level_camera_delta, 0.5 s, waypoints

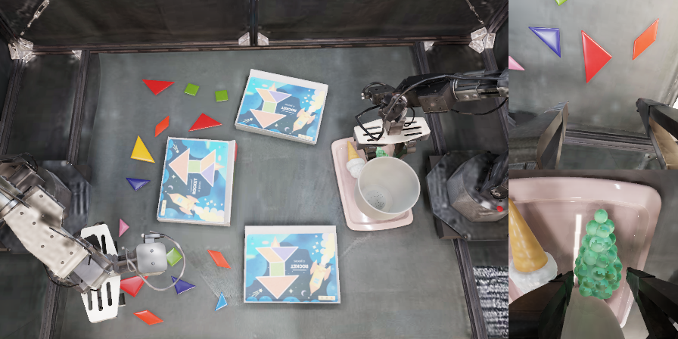R 294 886 374, 5 98 -20, 99 -3 13, 45. L -254 799 99, -1 100 0, 23 0 -97, 62. Camera 918, 0 93 37, 100 0 0

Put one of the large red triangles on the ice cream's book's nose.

R496436514508501502501 L500578507501499500500
